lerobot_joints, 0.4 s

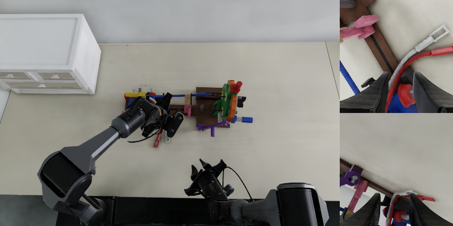R joints 91 96 -22 -93 46 -51, 154 -57 69, 70 27 -66, -58 76 -30, 29. L joints -37 97 -67 3 44 86, 311 70 141, 29 -17 -94, -79 52 -33, 25. Camera -11 4 989, 37 5 -93, 2 -100 -4
{"right_j1.pos": 91.2, "right_j2.pos": 96.5, "right_j3.pos": -22.3, "right_j4.pos": -92.6, "right_j5.pos": 45.6, "right_j6.pos": -51.4, "right_grip.pos": 29, "left_j1.pos": -37.2, "left_j2.pos": 97.4, "left_j3.pos": -66.8, "left_j4.pos": 2.6, "left_j5.pos": 44.3, "left_j6.pos": 85.9, "left_grip.pos": 25}

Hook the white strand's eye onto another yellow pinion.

{"right_j1.pos": 91.2, "right_j2.pos": 96.4, "right_j3.pos": -22.3, "right_j4.pos": -92.6, "right_j5.pos": 45.6, "right_j6.pos": -51.4, "right_grip.pos": 30, "left_j1.pos": -39.9, "left_j2.pos": 103.6, "left_j3.pos": -69.3, "left_j4.pos": 7.6, "left_j5.pos": 47.0, "left_j6.pos": 99.3, "left_grip.pos": 26}
